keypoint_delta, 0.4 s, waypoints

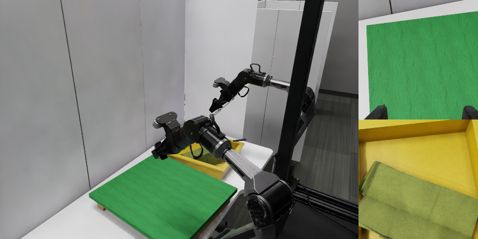R 185 551 1303, -50 80 33, 57 2 82, 99. L -54 501 805, -48 68 55, 75 0 66, 46. Camera 866, 0 43 90, 100 0 0

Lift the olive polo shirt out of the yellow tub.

R449545495499500497517519482 L500500500496500497503500503
